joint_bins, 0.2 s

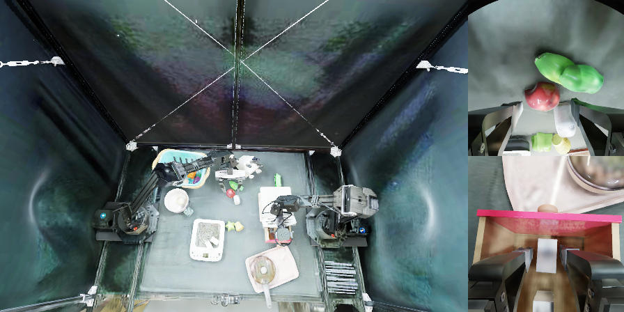R joints -13 1 45 35 61 -129, -52 -220 49, -52 -9 -85, -10 99 -5, 30. L joints 33 45 -23 -27 82 -53, 171 8 28, -50 -7 -87, 4 -100 6, 57. Camera -208 12 1220, 44 -1 -90, 2 -100 2

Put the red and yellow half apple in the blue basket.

128 128 128 128 128 128 131 129 128 128 127 128 129 232
